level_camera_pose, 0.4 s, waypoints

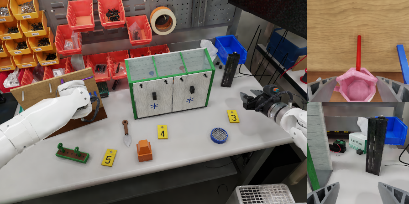R 363 621 618, -27 33 91, 96 0 28, 46. L -339 644 601, -33 72 61, 90 6 42, 45. Camera 774, -3 73 69, 100 3 0
R591655405473533591596500528046 L415661400467572561590506542045

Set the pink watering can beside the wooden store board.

R591655405473533591596500528045 L416660399467572562591505542000
